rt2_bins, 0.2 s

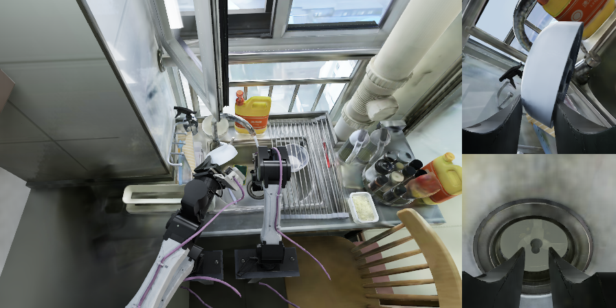R 357 -156 -192, 35 -3 -94, 0 -100 3, 24. L 273 42 264, 92 -38 -12, -34 -58 -74, 29. Camera -114 -4 982, 50 -2 -87, -4 -100 0

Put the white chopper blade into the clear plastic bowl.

0 128 128 128 128 128 128 187 128 128 128 128 128 128 201
